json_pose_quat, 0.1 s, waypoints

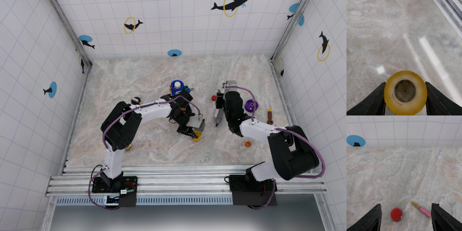R 397 -208 151, 94 1 -34, 1 -100 0, 50. L 223 -72 64, -31 -63 -71, -90 43 2, 39. Camera -174 2 945, 49 4 -87, 0 -100 -4
{"right": {"position": [0.397, -0.208, 0.151], "rotation": [0.005, -0.818, -0.004, -0.575], "gripper": 0.050}, "left": {"position": [0.223, -0.072, 0.064], "rotation": [0.325, 0.500, -0.779, 0.194], "gripper": 0.039}}

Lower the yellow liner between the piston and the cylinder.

{"right": {"position": [0.397, -0.207, 0.151], "rotation": [0.007, -0.817, -0.005, -0.576]}, "left": {"position": [0.265, -0.058, 0.152], "rotation": [0.310, 0.566, -0.739, 0.191], "gripper": 0.028}}
